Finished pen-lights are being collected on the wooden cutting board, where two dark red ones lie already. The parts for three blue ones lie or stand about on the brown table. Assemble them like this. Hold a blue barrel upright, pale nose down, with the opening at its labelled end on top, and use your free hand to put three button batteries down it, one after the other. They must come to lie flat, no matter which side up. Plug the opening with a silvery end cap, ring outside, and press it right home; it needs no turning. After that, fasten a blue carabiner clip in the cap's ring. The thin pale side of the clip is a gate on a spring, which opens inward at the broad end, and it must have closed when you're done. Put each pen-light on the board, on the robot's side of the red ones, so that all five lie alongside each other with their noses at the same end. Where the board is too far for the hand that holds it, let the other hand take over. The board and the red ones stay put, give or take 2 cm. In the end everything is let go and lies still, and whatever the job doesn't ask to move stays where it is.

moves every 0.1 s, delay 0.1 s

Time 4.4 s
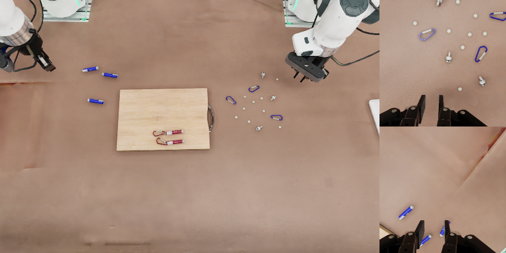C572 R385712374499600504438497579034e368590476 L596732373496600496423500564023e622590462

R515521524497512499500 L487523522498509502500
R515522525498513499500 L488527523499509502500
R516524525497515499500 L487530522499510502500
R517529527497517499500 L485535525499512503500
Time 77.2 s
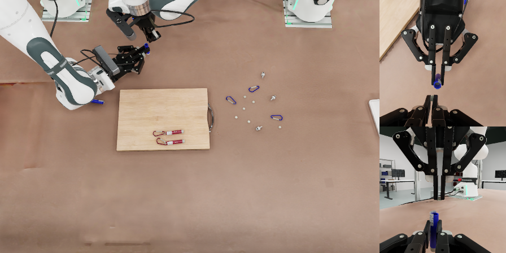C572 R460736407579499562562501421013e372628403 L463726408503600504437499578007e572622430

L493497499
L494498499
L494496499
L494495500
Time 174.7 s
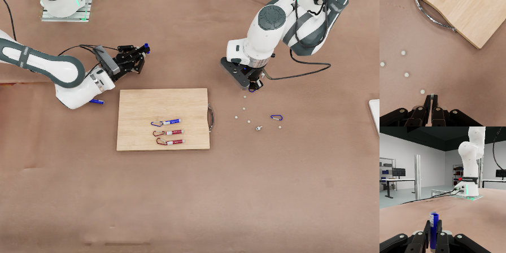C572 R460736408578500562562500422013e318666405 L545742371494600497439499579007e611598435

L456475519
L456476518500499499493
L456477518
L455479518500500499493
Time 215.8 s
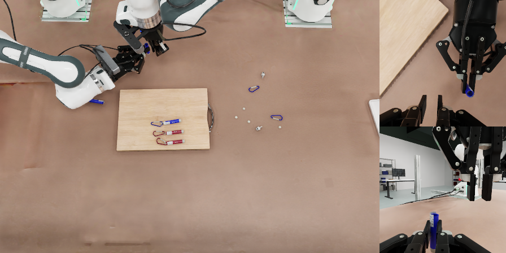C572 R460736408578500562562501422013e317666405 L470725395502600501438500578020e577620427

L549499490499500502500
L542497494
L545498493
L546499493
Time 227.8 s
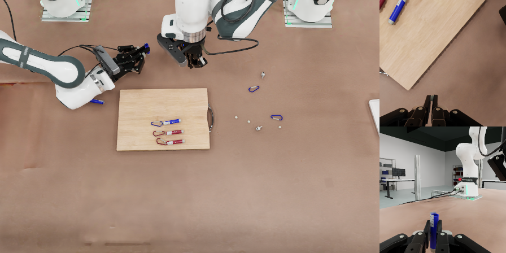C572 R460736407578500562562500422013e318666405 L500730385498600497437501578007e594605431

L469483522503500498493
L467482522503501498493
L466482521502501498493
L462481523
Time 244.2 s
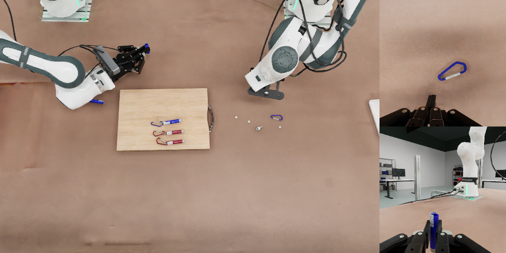C572 R460736407578500562562500422013e318666405 L571754385508594532402500522002e611601428

L474467506488490503499
L466478510483488503499
L459488511479488503499
L455494513477488503499
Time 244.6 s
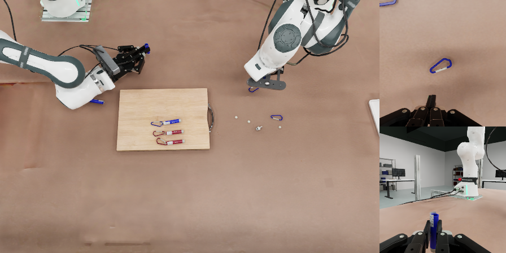C572 R460736407578500562562500422013e318666405 L564745384503598520401500514002e611596438

L456496511477488502499
L457495508476488501499
L458495505476489501499
L457495504477489501499
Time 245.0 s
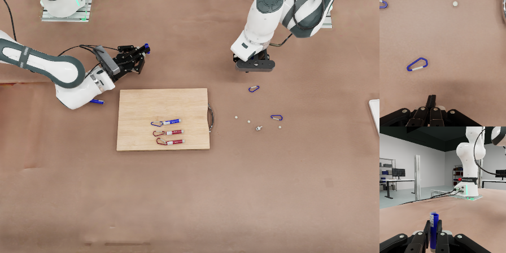C572 R460736407578500562562500422013e318666405 L551744388501600495400501504002e609594445

L462496502477491501499
L467497499476493501499
L468498497475495501499
L467499494475496501499
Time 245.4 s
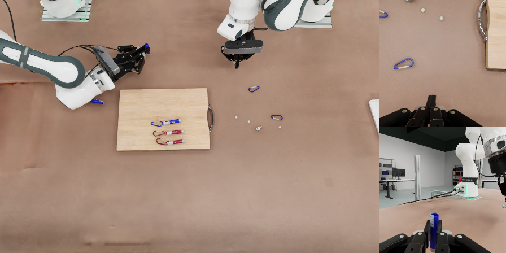C572 R460736407578500562562500422013e318666405 L542742391502595469400501497002e607594448

L466500492475496500499
L464502491475496499499
L462505491475496499499
L461508492475496499499
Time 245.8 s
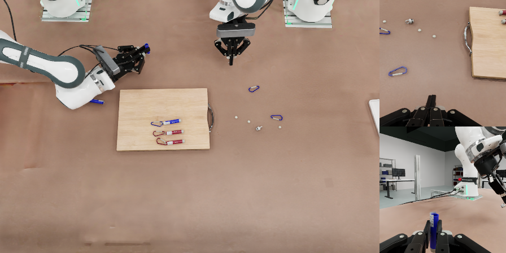C572 R460736407578500562562500422013e318666405 L536739391503583445400501495002e603595450

L459511494475497499499
L458512496475497499499
L458513497475497499499
L458513498475497499499
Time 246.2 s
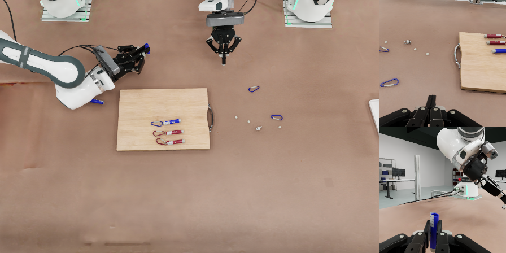C572 R460736407578500562562500422013e318666405 L531738391506568427400501492002e596598449

L459515498475497499499
L461517498475497499499
L466524499481497499499
L470530498486498500499
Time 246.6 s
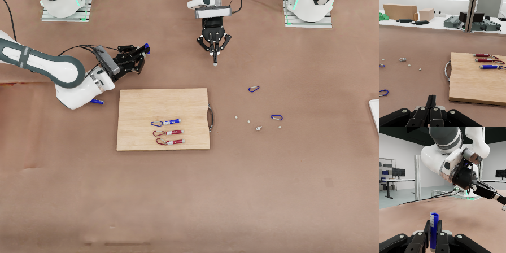C572 R460736407578500562562500422013e318666405 L522737391509543410400501490002e581606448

L477533496492498500499
L484532493495498501499
L488526493497498501499
L490522493
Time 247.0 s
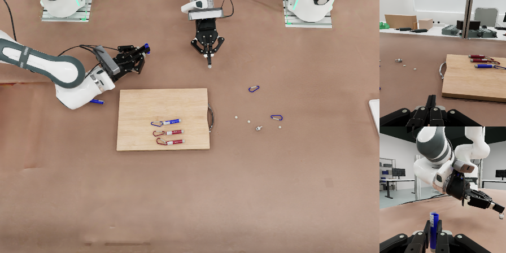C572 R460736407578500562562500422013e318666405 L518742392510536407401502490002e571614446

L490520495
L490518497
L491517497
L491517497
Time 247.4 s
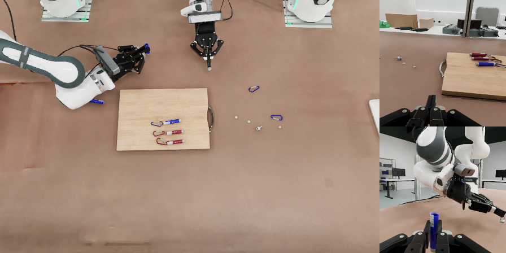C572 R460736407578500562562500422013e318666405 L518745391511536407401502489002e570616445

L491518497
L491518497
L491518497
L491517497
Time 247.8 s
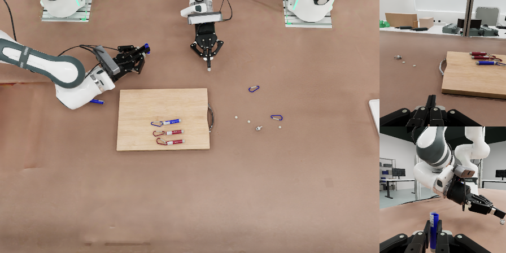C572 R460736407578500562562500422013e318666405 L518746391511536407401502489002e569617445

L491517497
L491516497
L491516497
L491515497
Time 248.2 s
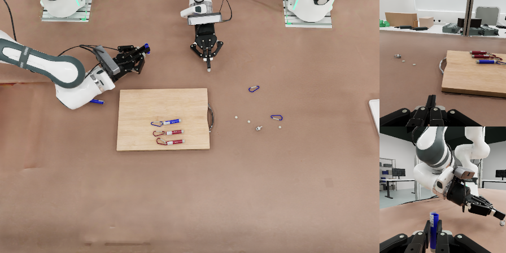C572 R460736407578500562562500422013e318666405 L517747391511536407401502489002e568618445

L492514497
L492514497
L492514497
L493514498
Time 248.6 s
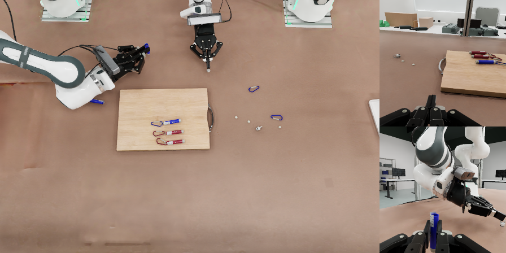C572 R460736407578500562562500422013e318666405 L517747391511535407401501489002e568619445

L496513500
L498509500
L500504500
hold
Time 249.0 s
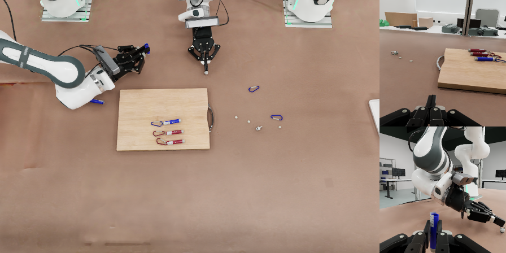C572 R460736407578500562562500422013e318666405 L515751391511533406401500488002e565623444

L501498501
L501498501
L501498501
L501498501
L502498501
L502498501
L502498501
L502498501
L502498501
L503498500
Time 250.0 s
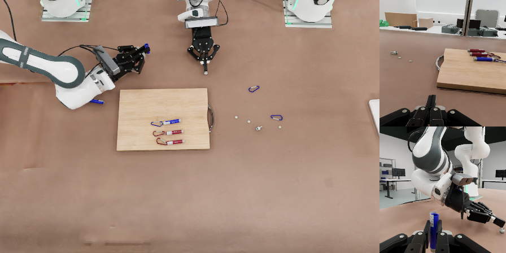C572 R460736407578500562562500422013e318666405 L515751391511533406401500488002e564623444

L504498500
L504498499
L503498499
L502498499
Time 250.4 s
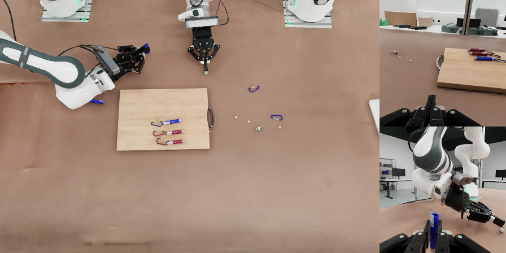C572 R460736407578500562562500422013e318666405 L515751391511534407401500489002e565622444

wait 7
L499501501
hold
L500500501
L500499501
L500499501500500500532
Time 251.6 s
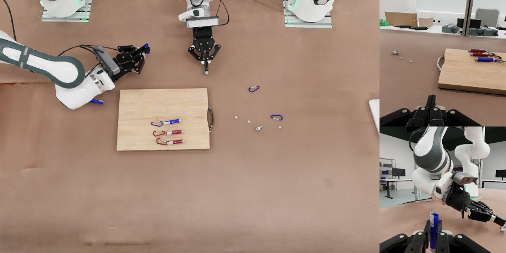C572 R460736407578500562562500422013e318666405 L515750391511534407401500488002e565622444

L500499501500500500532
L500499501500500500531
L500499501500500500517
hold
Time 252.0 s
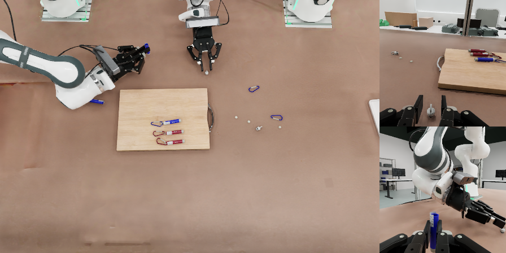C572 R460736407578500562562500422013e318666405 L515750391511534407401500488032e565622444

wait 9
L501496500505500500500
L501493500510500501500
L501491500518500502500
L502488499524499503500
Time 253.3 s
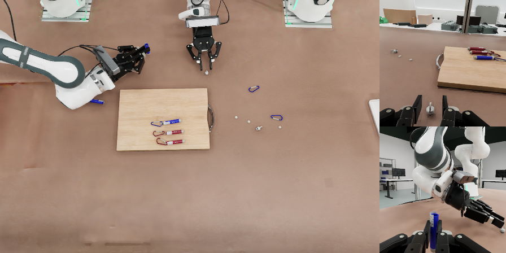C572 R460736407578500562562500422013e318666405 L515750391510538408401500489034e568620444

L503489498527499503500
L504491497527500503500
L504496499527500503500
L504501501527500503500
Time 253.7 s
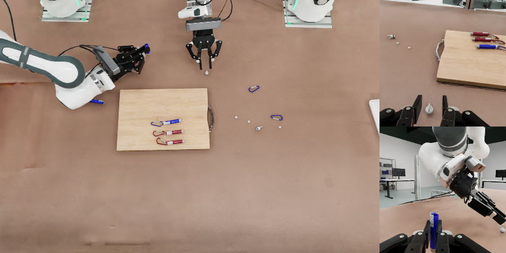C572 R460736407578500562562500422013e318666405 L515748391509562422401500489034e579610441

L503504502528500503500
L501505502528500503500
L501504501527500503500
L500504501527500504500
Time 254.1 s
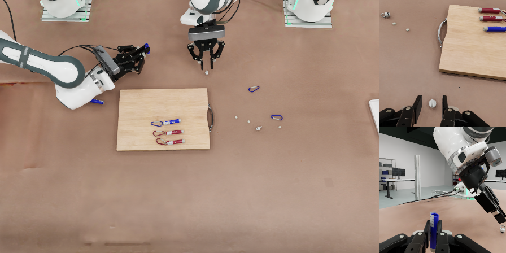C572 R460736407578500562562500422013e318666405 L516748391507582443401501489034e588606438

L499504501527500504500
L499504501527500504500
L498503501527500504500
L498504501527500504500
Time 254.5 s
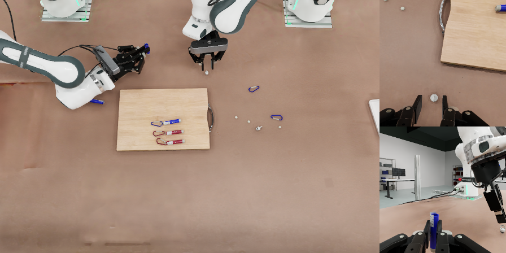C572 R460736407578500562562500422013e318666405 L516749392505594465401501488034e593604433

L496507501520500504491
L493512500513500503491
L491517502508499502492
L488520505506499502500
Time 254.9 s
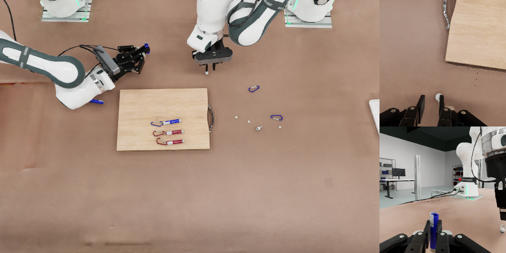C572 R460736407578500562562500422013e318666405 L519748391503599485401501489025e598604429

L487519504505499502500
L487517501504499502500
L488514499503499502500
L488511497503499502500
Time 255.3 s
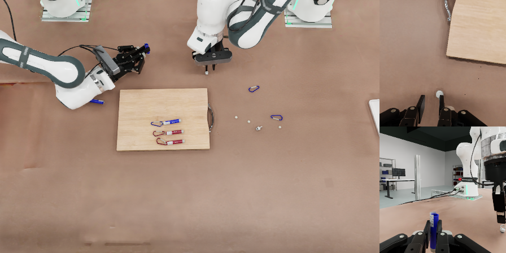C572 R460736407578500562562500422013e318666405 L518751393502599487401501489025e598605427

L488510496
L489509496
L489509496
L490509496
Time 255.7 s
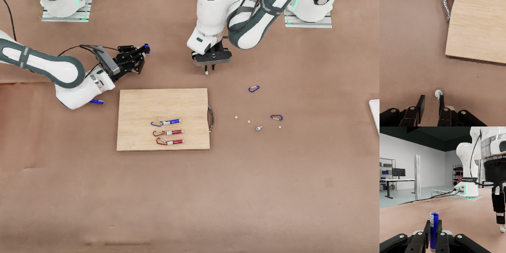C572 R460736407578500562562500422013e318666405 L518751393502599488401501489025e598606427

L492508497
L495506498
L499503498
hold
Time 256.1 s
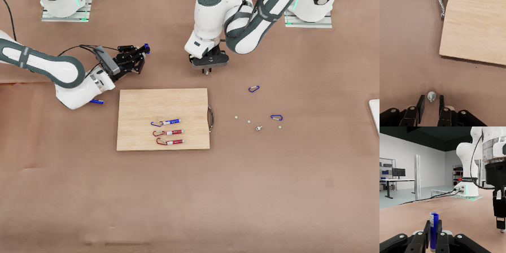C572 R460736407578500562562500422013e318666405 L515754392501600490401500488025e596609424

L502497499
L502496500
L502496500
L502496500
L502496500
L502496500
L502496500
L502496500
L502497501
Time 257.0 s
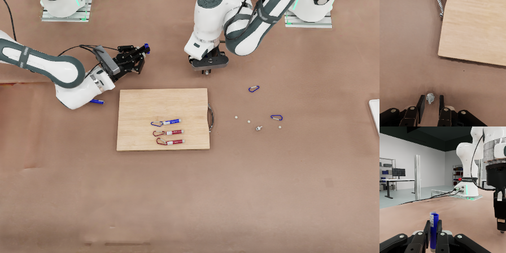C572 R460736407578500562562500422013e318666405 L515754392501600491401499488025e596609423

L503498501
L503499502
L504500502
L504501502
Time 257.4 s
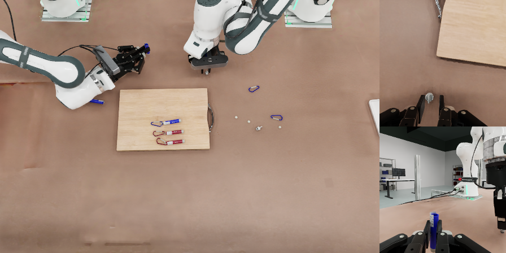C572 R460736407578500562562500422013e318666405 L514753392500599490401499489025e596609424

L504501501
L502500500
L501500500
hold
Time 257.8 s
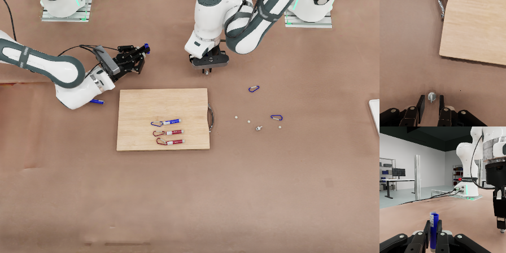C572 R460736407578500562562500422013e318666405 L515753392501599490401500489025e596608424

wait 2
L500500500500499500500
L500500501500497500500
L501501501500493500500
L501501501500490500500
L501501501500491500500
L500501501499493500500
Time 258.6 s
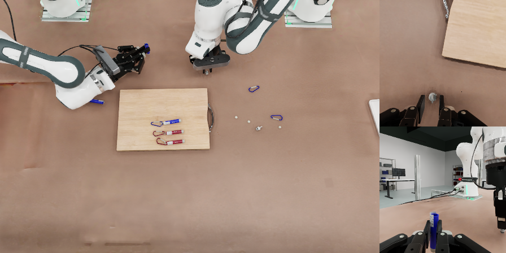C572 R460736407578500562562500422013e318666405 L516753392501600490401500485025e596608424

L500500501499496500500
hold
hold
hold
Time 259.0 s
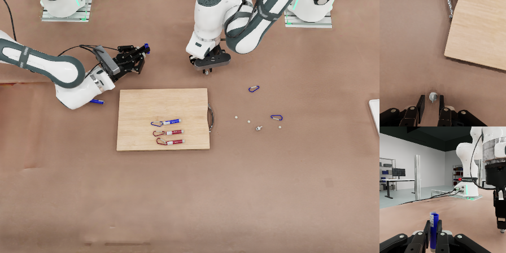C572 R460736407578500562562500422013e318666405 L516753392502599490402500480025e596608425

hold
hold
hold
hold
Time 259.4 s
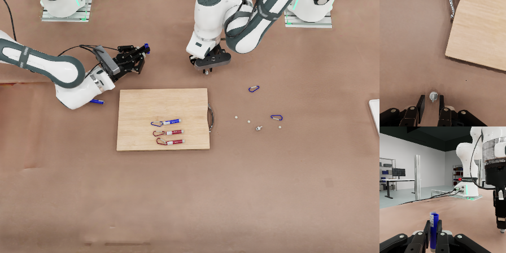C572 R460736407578500562562500422013e318666405 L516753393502599490402500479025e596608425

hold
hold
L500501499500500500475
L500501499500500500475
L500500499500500500477
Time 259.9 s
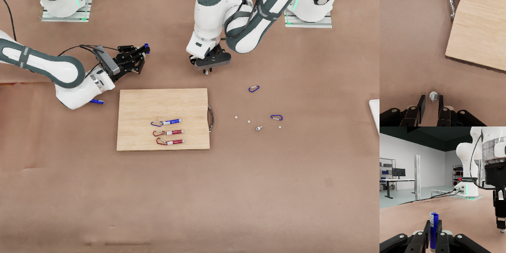C572 R460736407578500562562500422013e318666405 L516753393502599490402500479015e596608425

L500500499500500500494
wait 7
L500487499
L500474499
L498464500501507500498
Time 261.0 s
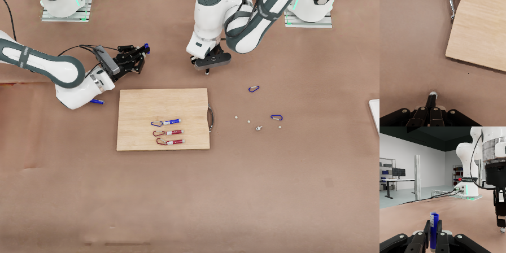C572 R460736407578500562562500422013e318666405 L516753392502599489402499478002e596607426

L498457503502514499498
L491457507503522499498
L485461510504526499498
L475467514504527499498
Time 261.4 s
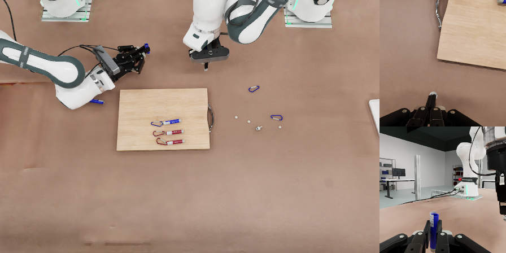C572 R460736407578500562562500422013e318666405 L514742391501599488400500491002e600603430

L466471515505528500498
L459474515506528500498
L455474514507529500498
L453476514507529499498
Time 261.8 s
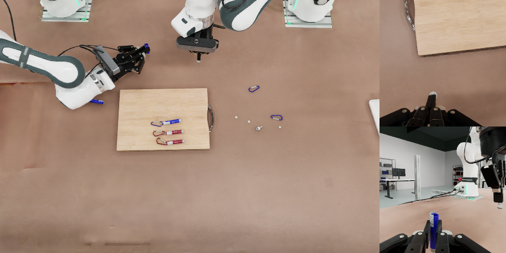C572 R460736407578500562562500422013e318666405 L507732395499599488402501518002e600602433

L450478514508529499498
L447481516509528500498
L446483517510528500498
L445486517511529499498
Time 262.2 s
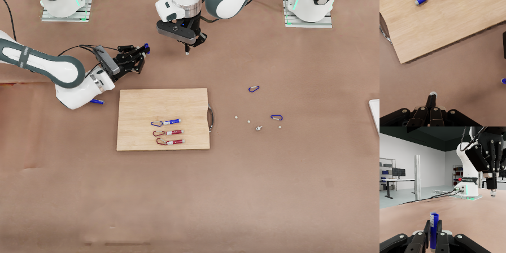C572 R460736407578500562562500422013e318666405 L496723397499599488410504544002e598603433

L445487516510529499498
L443491516510529499498
L443495515509529499498
L442502514508530498498
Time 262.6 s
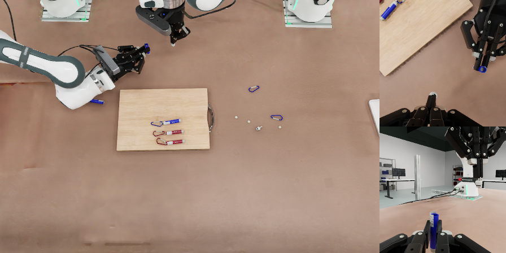C572 R460736407578500562562500422013e318666405 L484717401498600492426504567002e593607429

L444507512508528498498
L454511509508522499498
L459514507508519499498
L465515504507517499498
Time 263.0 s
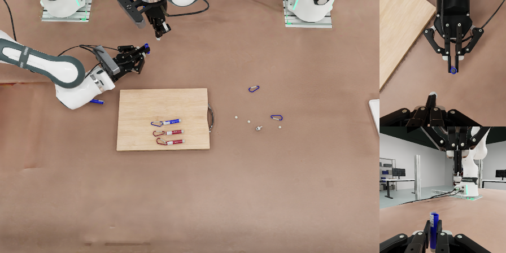C572 R460736407578500562562500422013e318666405 L472716405499600494444504583002e585614426

L468514503506516499498
L470512503505515499498
L476511502505511499498
L481513500505508499498
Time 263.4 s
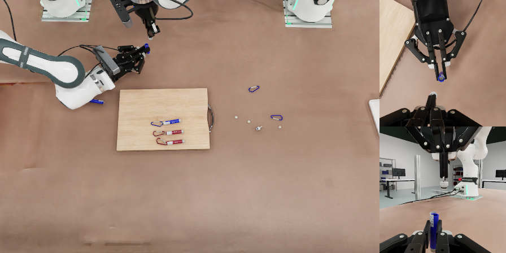C572 R460736407578500562562500422013e318666405 L465718407499600496456503590002e580619424

L486515499505506500498
L488517498505505500498
L489519498504504500498
L489518499504503500498
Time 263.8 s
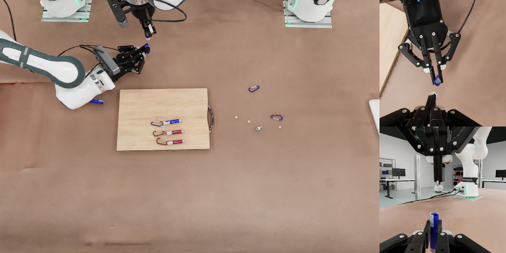C572 R460736407578500562562500422013e318666405 L463719407500600497459503591002e578622424

L489518499504503500498
L488515500504503501498
L488513499504503501498
L488511499504503501498
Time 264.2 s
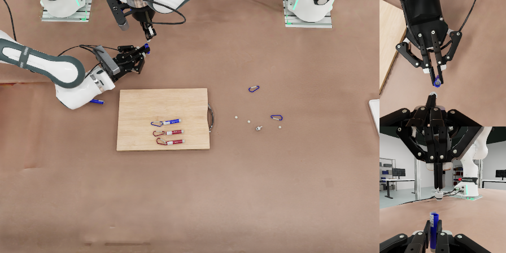C572 R460736407578500562562500422013e318666405 L463722407501600497459503591002e577623423

L488510499504503501498
L489509499504503501498
L489510499504503501498
L490509499504502501498
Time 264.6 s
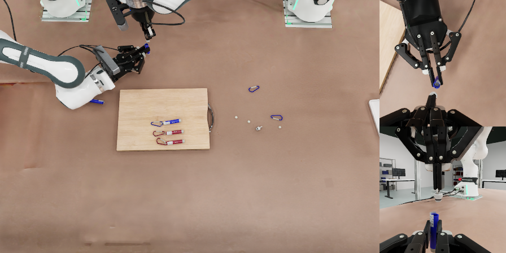C572 R460736407578500562562500422013e318666405 L462722407501600497460503592002e576624423

L493508499503501501498
L496504500
hold
L500496501
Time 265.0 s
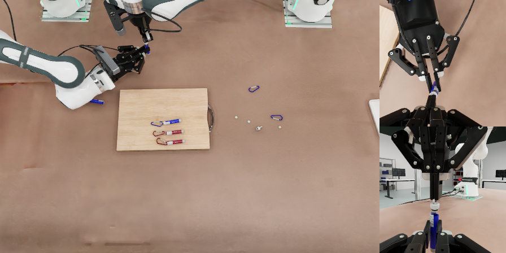C572 R460736407578500562562500422013e318666405 L460725407500600501461499592002e575627421

L501495502
L502496502
L503497502
L504497501
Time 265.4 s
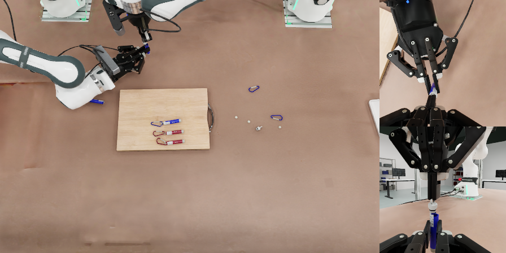C572 R460736407578500562562500422013e318666405 L459725407499600501461499592002e574628421

L504497500
L504497500
L504497500
L504498501
L504499501
L505500501
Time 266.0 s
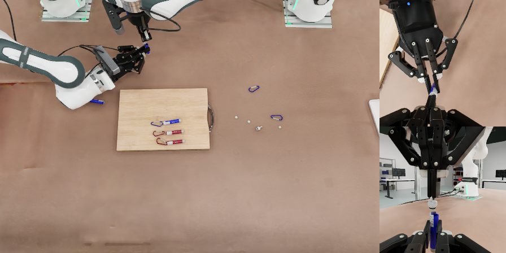C572 R460736407578500562562500422013e318666405 L459724407499600500461500592002e574627422

L504501501
L504501501
L502501501
hold
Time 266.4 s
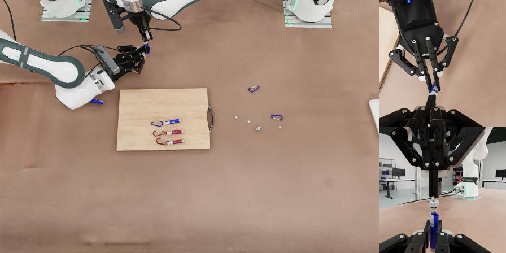C572 R460736407578500562562500422013e318666405 L460724407500600500462500592002e575627422

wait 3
L499501501
L500503501
L500505501
L500506500
L499506500
